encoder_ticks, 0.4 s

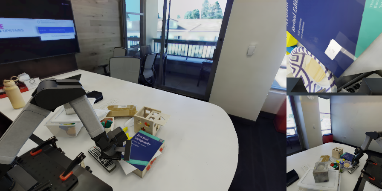R joints -30 135 59 4 -25 41, 365 -94 41, 46 23 -86, -79 -34 -52, 31. Camera -14 -529 654, 79 43 -44, 48 -88 0
1710,3587,2725,2099,1761,2512,31

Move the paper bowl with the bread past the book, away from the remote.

1710,3586,2726,2100,1763,2516,31
